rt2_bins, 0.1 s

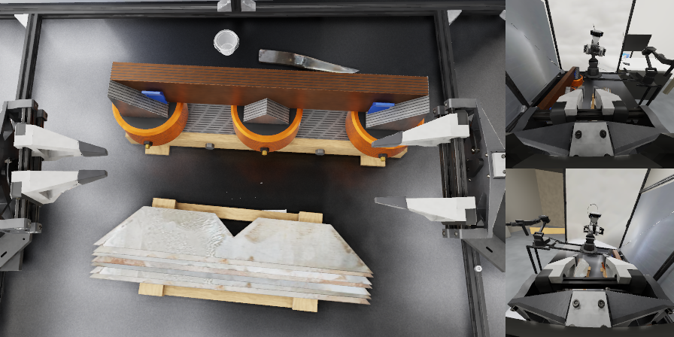R -3 -164 322, -1 100 2, 99 1 14, 56. L 19 167 297, 6 -100 -8, -100 -6 1, 20. Camera -129 -23 805, 26 1 -97, -1 -100 -1

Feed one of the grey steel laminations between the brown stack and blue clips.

0 127 134 127 122 116 129 39 133 125 127 135 128 132 255
